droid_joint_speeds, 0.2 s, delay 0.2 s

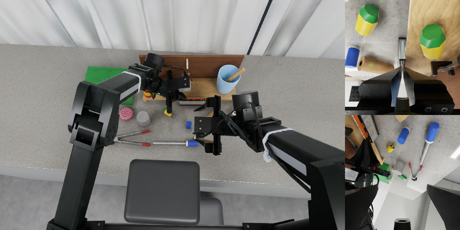R joints 11 96 42 -2 -40 -74, 319 -78 162, 26 69 -68, -94 3 -33, 84. L joints -21 152 110 -29 41 64, 466 -40 57, 0 -70 -71, 100 0 0, 3. Camera 90 -10 814, 37 2 -93, 0 -100 -2

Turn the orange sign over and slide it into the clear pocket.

[0.00, 0.00, 0.00, 0.00, 0.00, 0.00, 0.00, -0.01, -0.23, 0.02, -0.24, 0.00, -0.01, 1.00]
